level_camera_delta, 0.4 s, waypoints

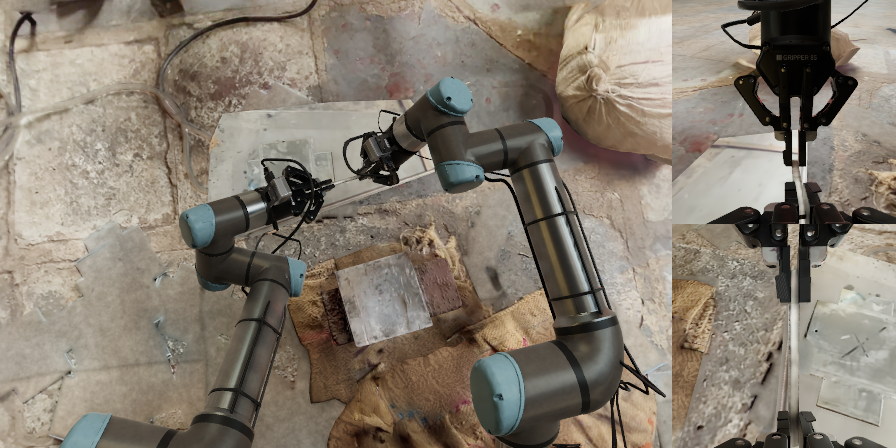R 64 1038 266, -45 86 -22, -42 1 91, 10. L -20 998 228, 77 52 37, 43 0 -90, 8. Camera 1202, 0 99 14, 100 0 0

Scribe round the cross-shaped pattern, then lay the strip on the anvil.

R489489504479531500522 L402528533495504512492
